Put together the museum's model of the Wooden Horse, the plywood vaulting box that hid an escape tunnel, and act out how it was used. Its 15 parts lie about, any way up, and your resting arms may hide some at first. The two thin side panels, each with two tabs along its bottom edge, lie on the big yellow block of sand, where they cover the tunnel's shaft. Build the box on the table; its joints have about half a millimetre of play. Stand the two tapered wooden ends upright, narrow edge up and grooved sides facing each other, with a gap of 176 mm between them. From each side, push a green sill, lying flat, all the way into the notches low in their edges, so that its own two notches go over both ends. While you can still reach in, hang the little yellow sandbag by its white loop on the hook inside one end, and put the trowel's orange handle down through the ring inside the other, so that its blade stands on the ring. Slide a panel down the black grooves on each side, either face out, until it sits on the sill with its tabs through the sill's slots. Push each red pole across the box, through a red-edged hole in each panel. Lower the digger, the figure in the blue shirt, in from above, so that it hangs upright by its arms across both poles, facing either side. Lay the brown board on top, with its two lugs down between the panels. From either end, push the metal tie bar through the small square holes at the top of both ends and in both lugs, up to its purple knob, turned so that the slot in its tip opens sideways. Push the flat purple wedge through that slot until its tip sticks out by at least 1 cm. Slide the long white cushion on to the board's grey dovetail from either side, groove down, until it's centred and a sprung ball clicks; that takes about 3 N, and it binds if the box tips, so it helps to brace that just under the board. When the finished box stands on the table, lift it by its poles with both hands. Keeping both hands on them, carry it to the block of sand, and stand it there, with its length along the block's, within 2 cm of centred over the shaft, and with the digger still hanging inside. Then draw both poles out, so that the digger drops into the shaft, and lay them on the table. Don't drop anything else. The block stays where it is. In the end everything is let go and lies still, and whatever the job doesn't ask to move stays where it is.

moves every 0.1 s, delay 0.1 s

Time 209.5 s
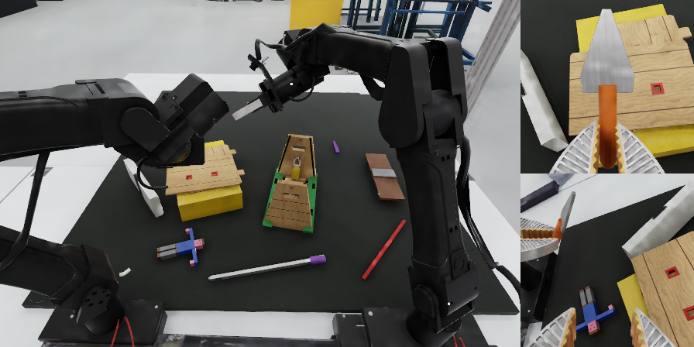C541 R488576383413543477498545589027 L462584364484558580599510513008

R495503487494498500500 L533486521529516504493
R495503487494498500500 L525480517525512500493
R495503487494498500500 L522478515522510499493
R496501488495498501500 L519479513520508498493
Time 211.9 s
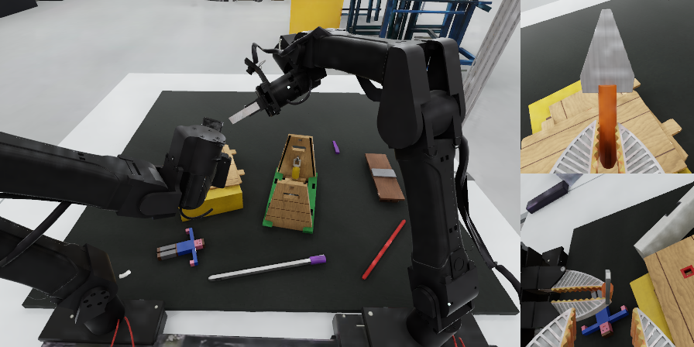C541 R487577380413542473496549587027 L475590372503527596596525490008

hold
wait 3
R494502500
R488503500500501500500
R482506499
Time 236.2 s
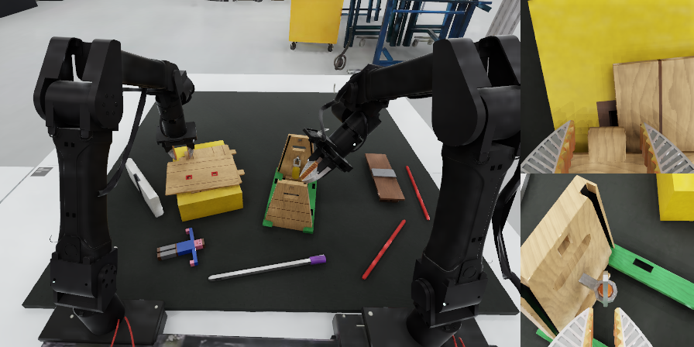C541 R527609367434572479470501595010 L446623408498599513598499521034

hold
hold
L500501500500500500495
L500501500500500500495
L500501499500500500492
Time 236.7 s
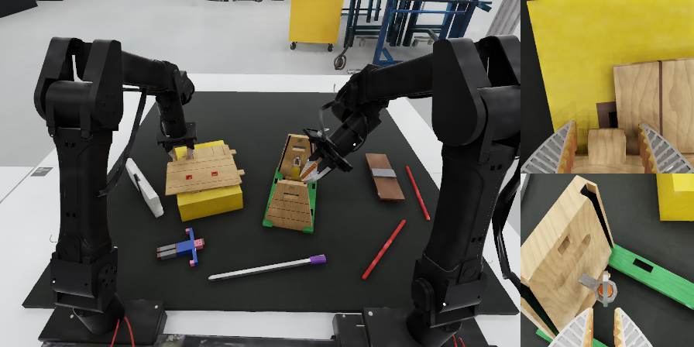C541 R527609367434572479470501595010 L446623408498599513598499521031

L499501499499500500492
L500501499499500500492
L499500499500500501492
L499500500500500501492
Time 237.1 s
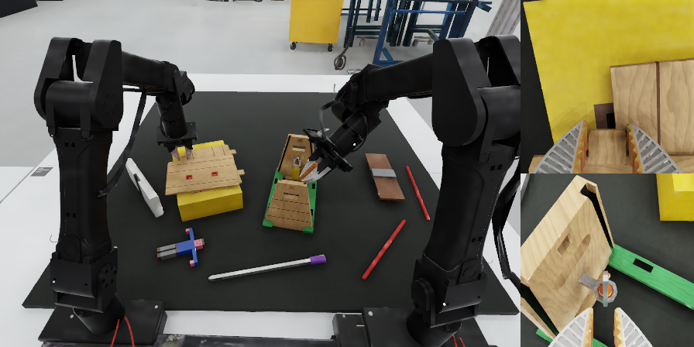C541 R527609367434572479470501595010 L446624408499599514598498521020

L499500500500500501492
L499500500500500501495
L499500500500500501495
L497496504500500501506
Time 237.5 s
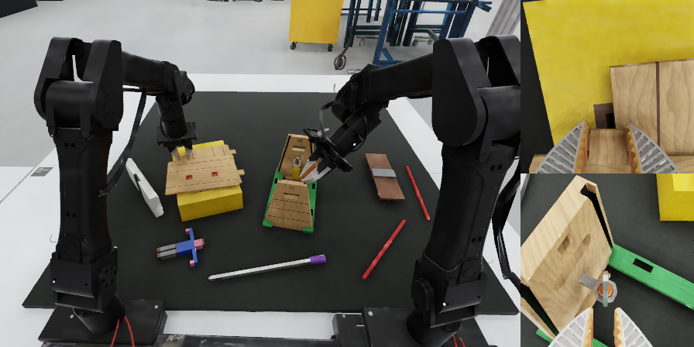C541 R527609367434572479470501595010 L446624408499599514598498521020

L495492507500501502500
L494492513
L492491518502501502500
L491491520
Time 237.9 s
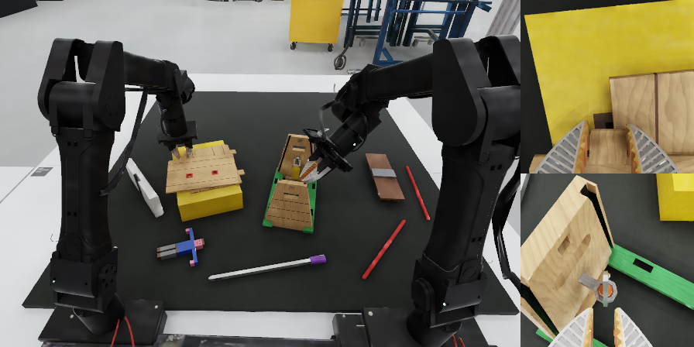C541 R527609367434572479470501595010 L446624410499599514598498522020

L491491519502501502500
L492491520503502502500
L492491519503502502500
L492491519503502502500
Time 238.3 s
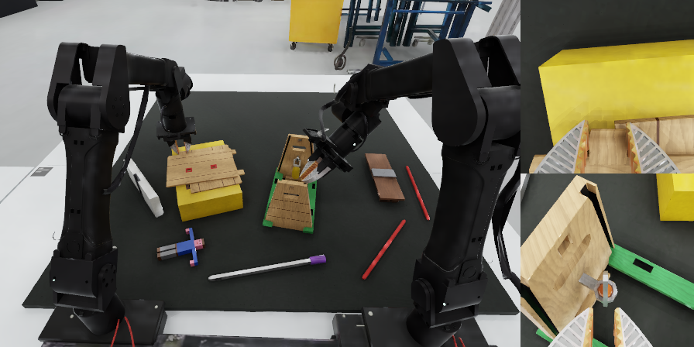C541 R527609367434572479470501595010 L444624416498599515597498523020

L491491521503502502500
L491491521503502502500
L492491519503503502500
L493490514502503502500
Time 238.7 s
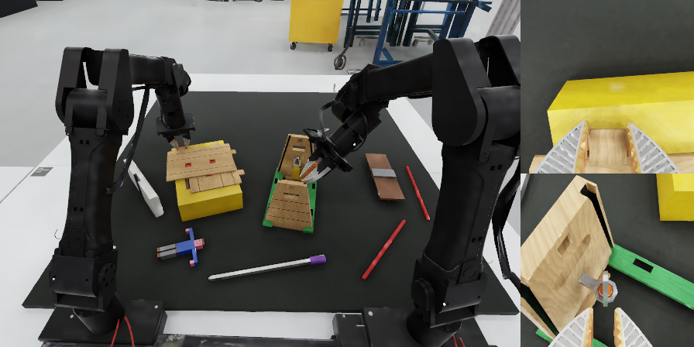C541 R527609367434572479470501595010 L442624422498598517597498524020

L494491512502503502500
L495492511502502502500
L495493511502502502500
L495493512503502502500
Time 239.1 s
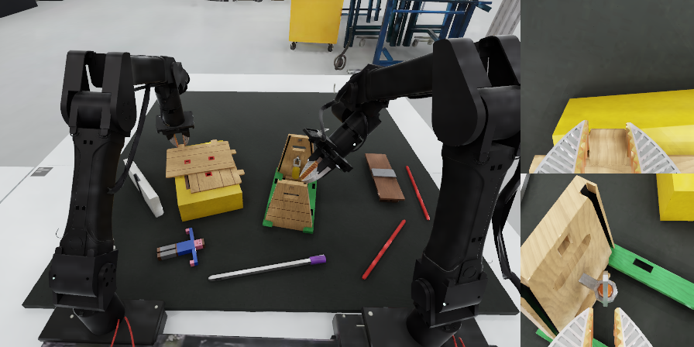C541 R527609367434572479470501595010 L441624425498598518597498524020

L494495512503501502500
L494496513503501502500
L495496512503501502500
L495496510503502502500
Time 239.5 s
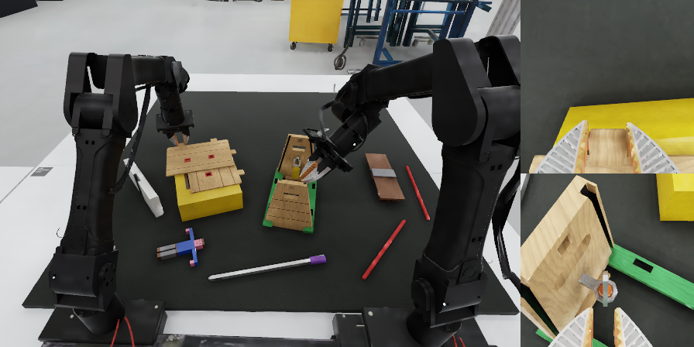C541 R527609367434572479470501595010 L440624427498598519597498524020

L496496507502502502500
L496496506502502502500
L496496506502502502500
L496496506502502502500
L496496506
L496496504
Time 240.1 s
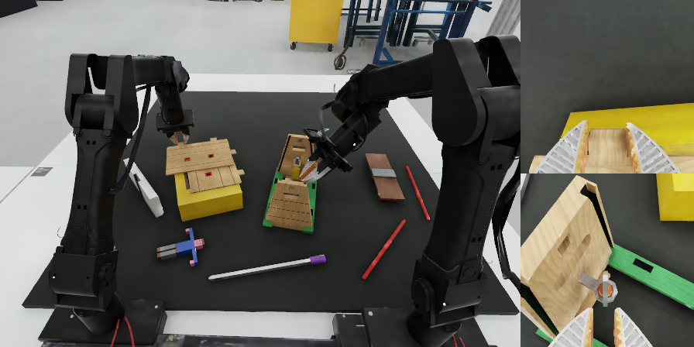C541 R527609367434572479470501595010 L440624428497598520597498523020

L498497503
L500497502
L501497501
L502497501
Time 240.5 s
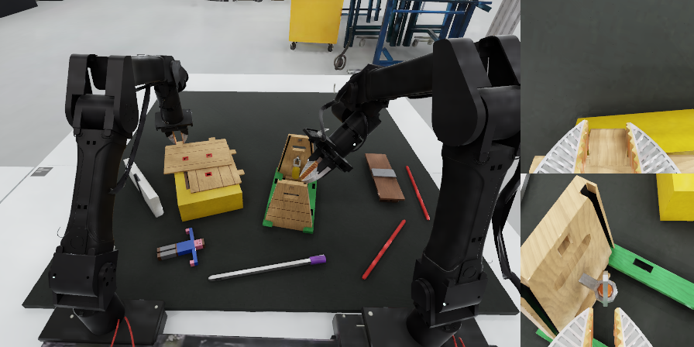C541 R527609367434572479470501595010 L439623428496598520597499522020

L502498500
L502498500
L502498500
L502498500
L502498500
L502498500
L502498500
L502498500
L502498500
L501498500
L501498500
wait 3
L500499500500500500514
L500498500500500500514
L500498500500499500510
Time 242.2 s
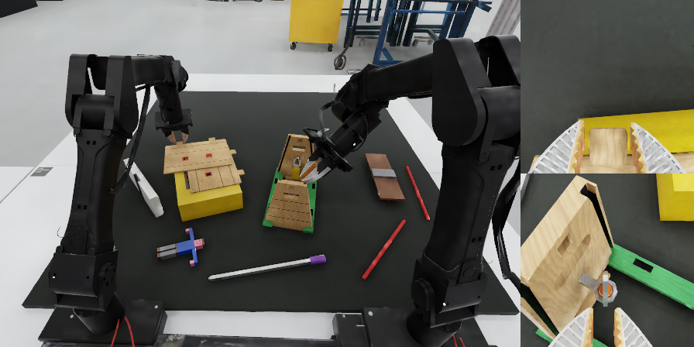C541 R527609367434572479470501595010 L439623428496598520597500522028

hold
hold
hold
hold
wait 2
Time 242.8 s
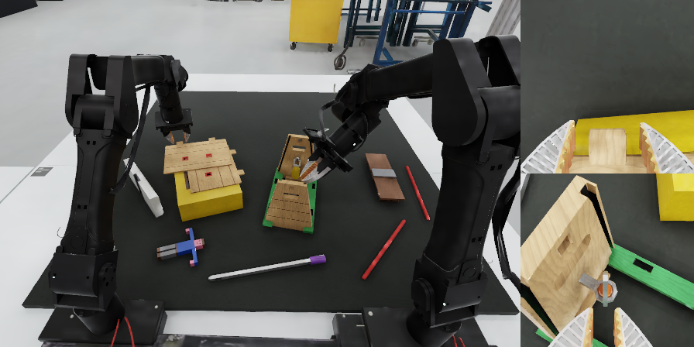C541 R527609367434572479470501595010 L439623429496598521597499522034

hold
hold
hold
L500503502502500500500
L500504505503500500500
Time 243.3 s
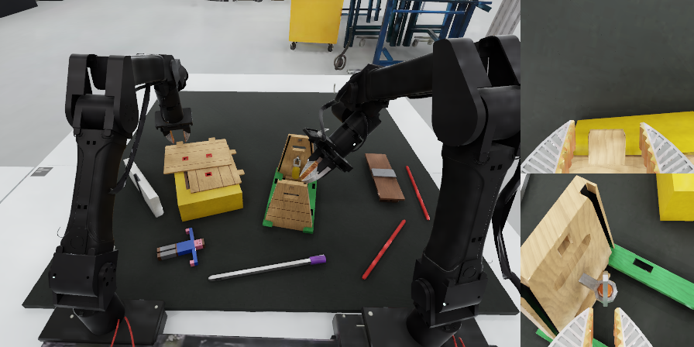C541 R527609367434572479470501595010 L439623429496598521597499523034

L499505504
L499508502503499501500
L499512500
L499511499
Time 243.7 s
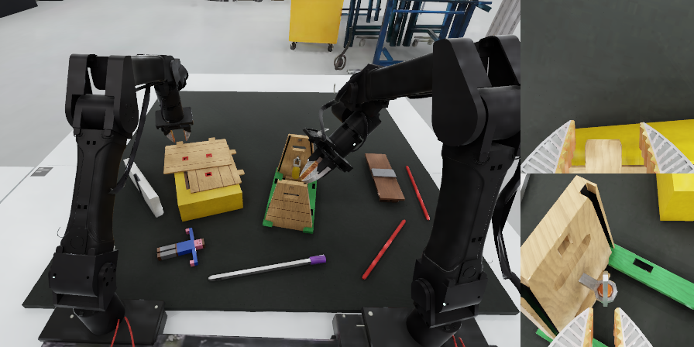C541 R527609367434572479470501595010 L439623430496597523597498523034

L497506499
L497505499
L497506497
L498503497
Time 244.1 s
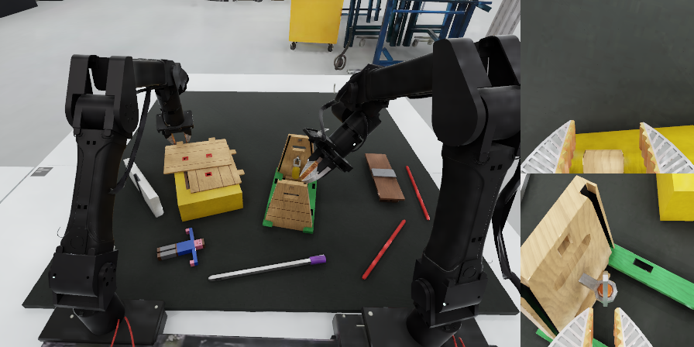C541 R527609367434572479470501595010 L439626430496597524597498523034

L498501498
L498501497
L498501497
L498499498
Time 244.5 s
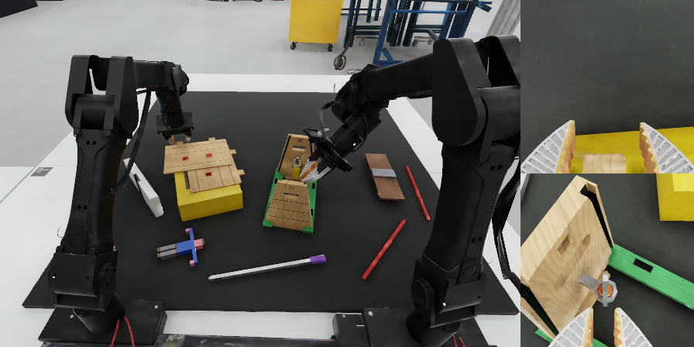C541 R527609367434572479470501595010 L439627430496597524597498524034

L498496499
L499496499
L499498499
hold
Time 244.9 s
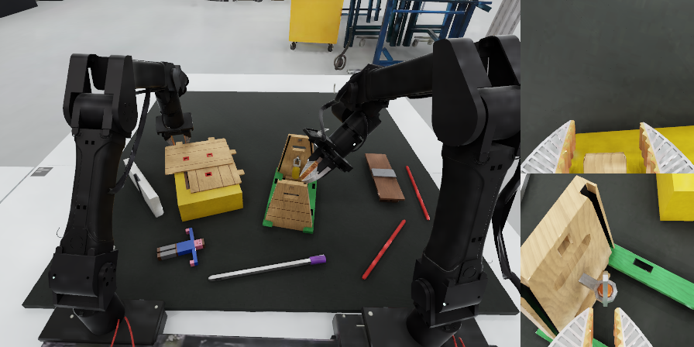C541 R527609367434572479470501595010 L438627430495597524597499524034

hold
hold
L500500500500500500466
L500500500500500500466
L500500500500500500482
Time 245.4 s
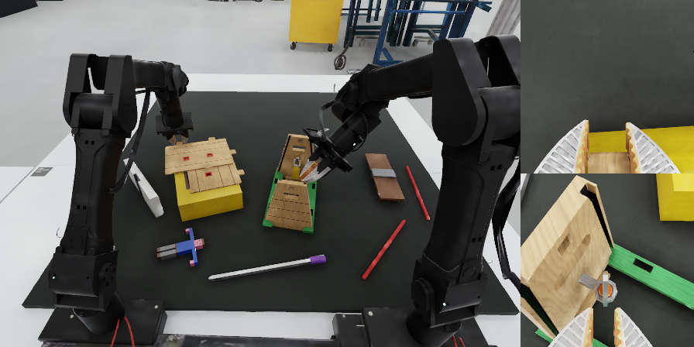C541 R527609367434572479470501595010 L438626430495597524597499524019

L501500500500500500481
L501500500500500500481
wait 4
R509489500498501501500 L500491497499500500490
R519478499497501501500 L499482494498500500490
R522465503497506503517 L501469494
R519458503497509505517 L502457495498500499490
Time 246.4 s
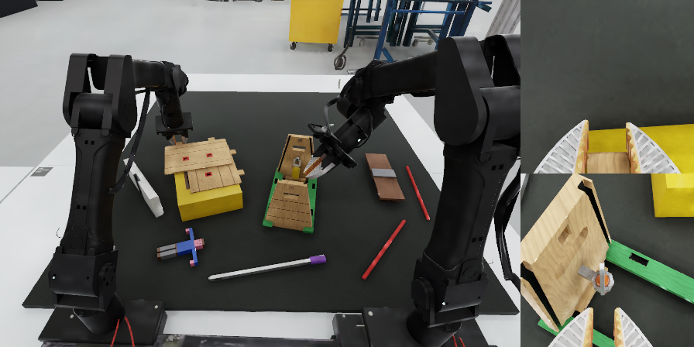C541 R531605369433572480472500596014 L438626429495597523597500524020

R506455499496515508510 L510451495499498495490
R496454497495519510500 L515453489497495492490
R490455495494523512500 L527465479494492486490
R489460495492524512500 L538474473491490482490
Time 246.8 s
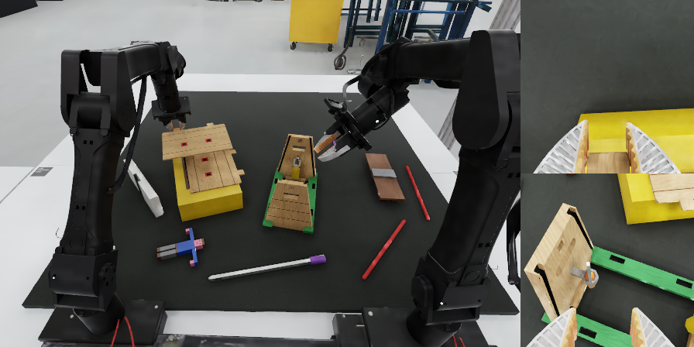C541 R534591371428568492486498599027 L439613430496597525596497527020

R491475498492520511500 L537482475491492483490
R491478501492520511500 L541482476492491481490
R490478502493520511500 L543481476492490479490
R491480502494518510500 L537481479493491481490
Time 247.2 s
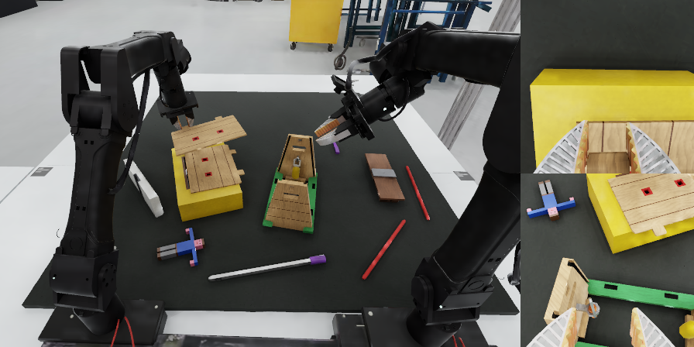C541 R532581369422562504506501600027 L448609424507598519592487536020

R490473503496518510500 L540482476492491480490
R490472504495520511500 L543485473491490479490
R490479504495517510500 L538489474490491481490
R489476503496518510500 L541488474490491480490
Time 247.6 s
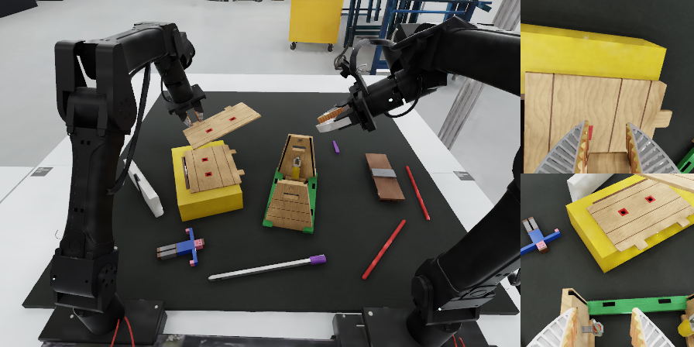C541 R531572368419556518526506596027 L458603419520596517586474545020

R489474504496519510500 L544486475491490478490
R491480505496517508500 L538488477491492480490
R492477507497519508500 L542485479492491479490
R493476509497522508500 L545482482493490477490
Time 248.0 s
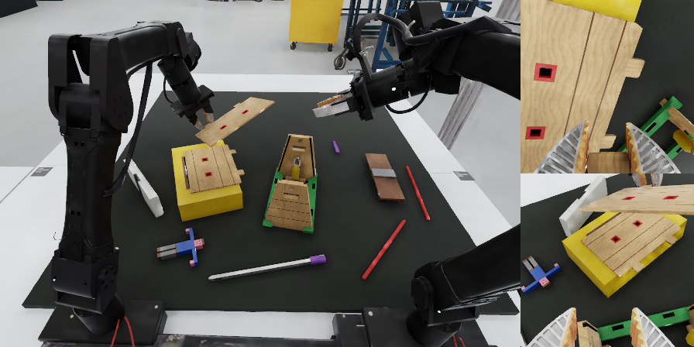C541 R529563367418549530540512591027 L467600411533594512577466555020

R494482509497519507500 L540485483493492480490
R495480510499521507500 L543483483493492478490
R496480512499523508500 L545481483494491477490
R496485512500521507500 L539484484494492479490
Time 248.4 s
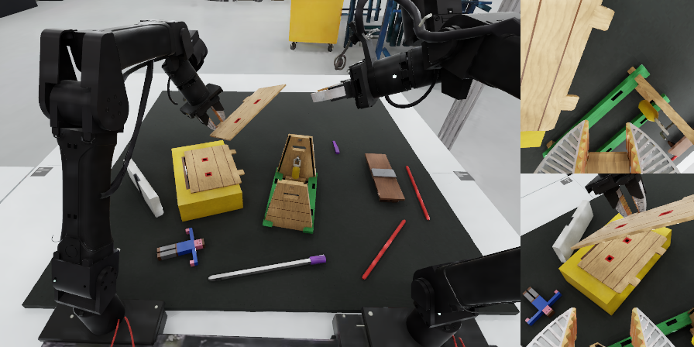C541 R527555365421545541554518582027 L477597406545589511565459564020

R497487513500523508500 L542481483494492478490
R498490515500526510500 L545479484494491477490
R498494515501522508500 L537483487494493481490
R499494515502525509500 L536482487495494481490
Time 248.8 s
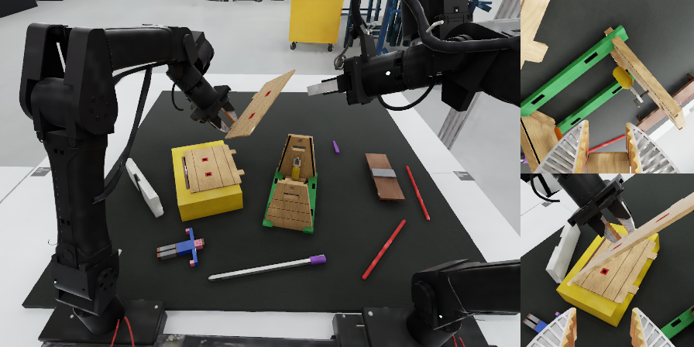C541 R525553364426543551564524573027 L485595400555583511554454571020

R500492516502528510500 L534483488495495482490
R498494513502531512500 L528488485494496484490
R500491514502533513500 L525488487496499487490
R503491515503536514500 L519489493497500489490
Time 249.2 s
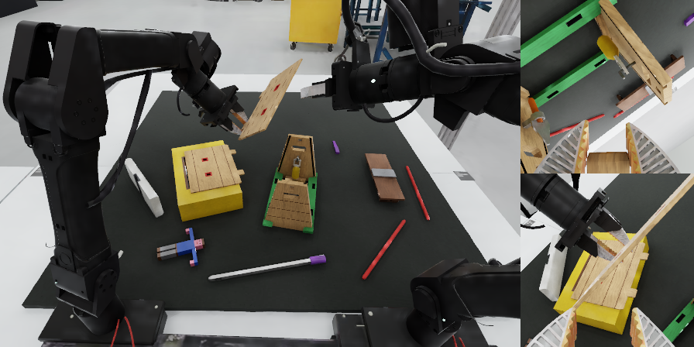C541 R522554363435542564576531557027 L494592395564576512542452577020

R504490515503537515500 L513491498498501491490
R505490514502538516500 L511493499499502493490
R506490513502538516500 L510494498499502494490
R506491513502538516500 L509495498499503494490
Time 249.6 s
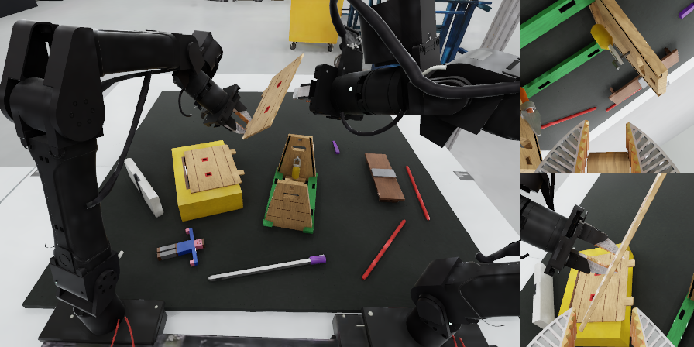C541 R520554362451539578585539535027 L495591394566574512539452579020

R504493512502537516500 L509495498499503494490
R501490512503535516500 L508495497500503495490
R500484510504533516500 L506497498500502496490
R499483515505527514500 L504499499
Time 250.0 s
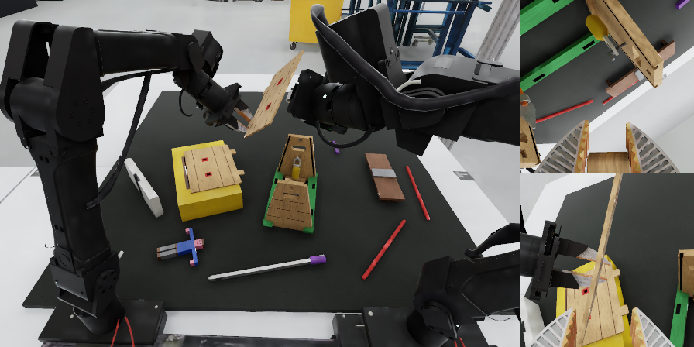C541 R518556362469538587588547510027 L497590394569571511538451578020

R500487518505522511500
R502492517504516508500
R501493516505511506500
R500492516505508505500 L499502500
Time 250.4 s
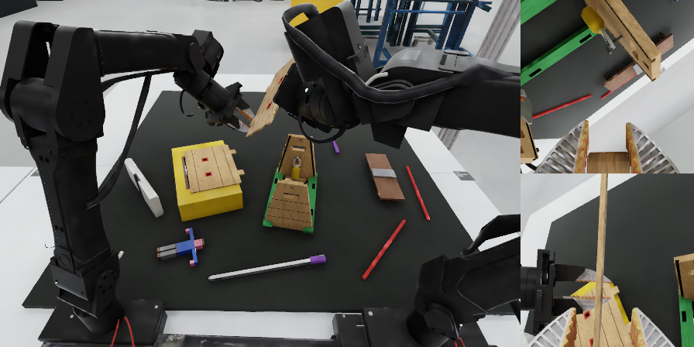C541 R516555365480537591585552497027 L498589394571570511538450578020

R499491517505507504500
R498493518505506504500
R496492516506505504500
R496491515506504504500
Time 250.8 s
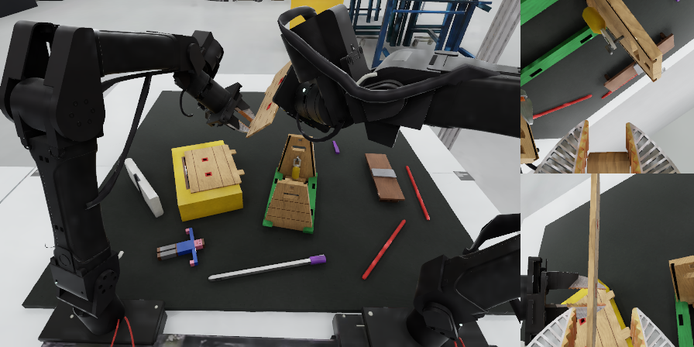C541 R517556367483537591585552494027 L498589393571570510538450578019

R496493515505504503500
R496496514504503502500
R495495512504503502500
R494493509505502503500
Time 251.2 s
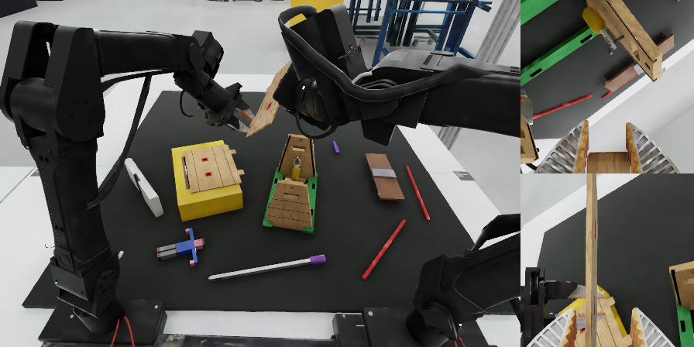C541 R518556370485537592584553493027 L498589393571570510538450578019

R494493508505502503500
R495493508505502502500
R495494508504502502500
R496495507504502502500
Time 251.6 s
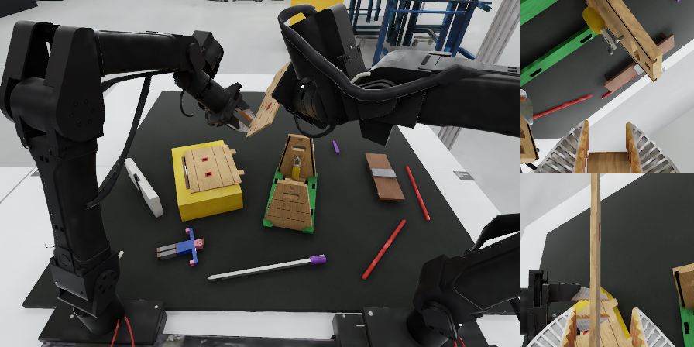C541 R517556370484536592584554494027 L498589393571570510538450578019

R498495505503502501500
R501494503503503501500
R503496502502503500500
R502498501
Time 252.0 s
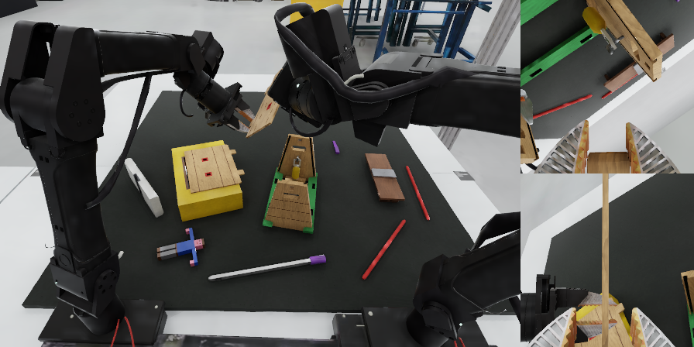C541 R516555372484533593583555494027 L498589393571570510538450578019

hold
hold
hold
hold
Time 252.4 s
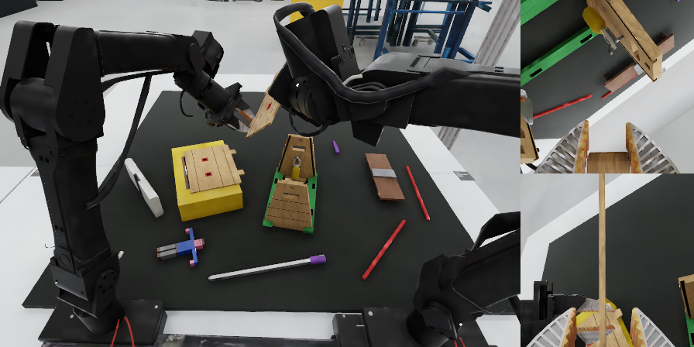C541 R516555372486532594583555493027 L498589393571570510538450578019

hold
R498500505500499501500
R496500512500498501500
R494502518
R493502520500497502500
R492501515500496502500
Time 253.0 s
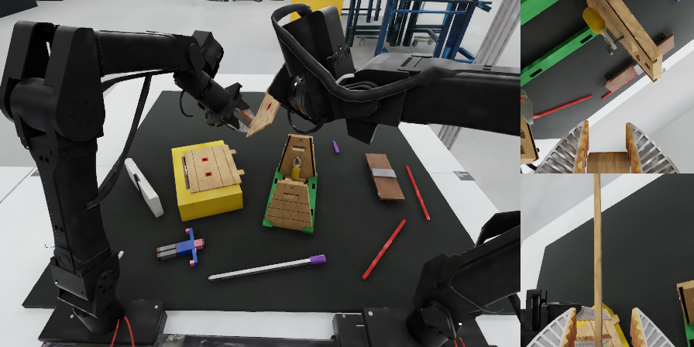C541 R517556376488532594583554491027 L498589393571570510538450578019

R491500512501495502500
R492499511501495502500
R492500510500496502500
R493502510500496502500
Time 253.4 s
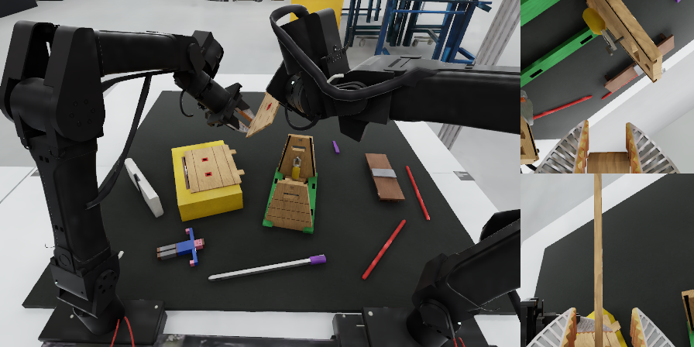C541 R516557380488532594583554492027 L498589394571570511538450578019

R493501508500496502500
R494500507500497502500
R495502507499497501500
R494502506499497501500
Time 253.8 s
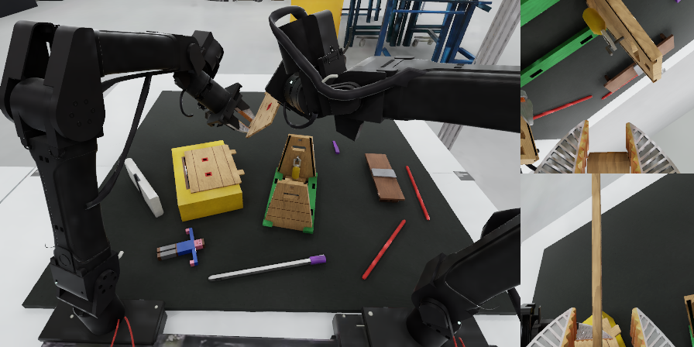C541 R516558382488532594583554492027 L498589394571570511538450578019

R495500504500497502500
R495498502500497502500
R495498501500497502500
R495498501500497502500
